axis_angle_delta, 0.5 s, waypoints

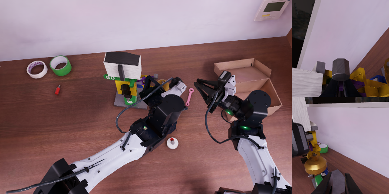R 359 -192 296, 69 72 2, 72 -69 0, 15. L 393 -36 293, 98 14 -14, -6 -43 -90, 5. Camera -1 1 919, 47 -3 -88, -9 -100 -2

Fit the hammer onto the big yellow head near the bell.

right position: 0.0 0.0 0.0; rotation: 0.39 -0.69 0.60 0.1; gripper: 1.5
left position: 0.0 -0.2 -1.2; rotation: 0.98 -0.17 0.01 10.8; gripper: 0.0
